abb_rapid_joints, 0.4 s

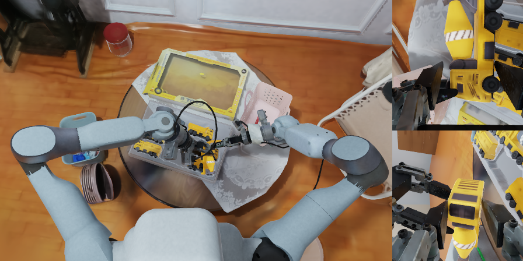R joints -131 -43 52 89 124 -27 -63, 396 -105 196, -14 93 -33, 27 -28 -92, 38. L joints -45 -58 86 -108 2 -26 37, 366 -77 196, -8 -51 -86, 16 84 -52, 58. Camera 65 -37 1254, 36 0 -93, -2 -100 0
T_ROB_R: MoveAbsJ [-130.9,-43.3,52.1,89.3,123.6,-26.7,-63.4], vmax, fine, tool0;
T_ROB_R: g_MoveTo 38.3;
T_ROB_L: MoveAbsJ [-44.7,-57.6,85.8,-108.1,2.4,-26.5,36.9], vmax, fine, tool0;
T_ROB_L: g_MoveTo 57.9;

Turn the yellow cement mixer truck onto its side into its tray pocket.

T_ROB_R: MoveAbsJ [-130.9,-43.3,52.0,89.3,123.6,-26.7,-63.4], vmax, fine, tool0;
T_ROB_R: g_MoveTo 27.5;
T_ROB_L: MoveAbsJ [-44.6,-57.6,85.9,-108.0,2.5,-26.5,36.9], vmax, fine, tool0;
T_ROB_L: g_MoveTo 34.2;
